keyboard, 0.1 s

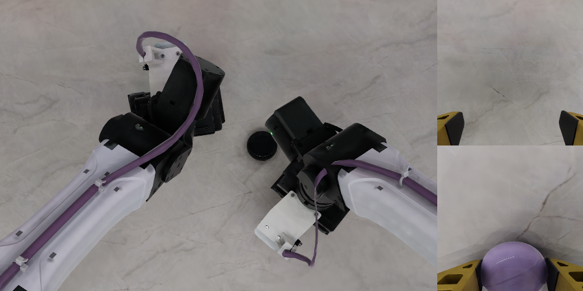R 134 763 139, 0 100 0, -76 0 65, 49. L -59 712 285, -1 79 61, 99 -9 12, 75. Camera 780, 0 96 29, 100 0 0

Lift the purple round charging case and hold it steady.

R> x42
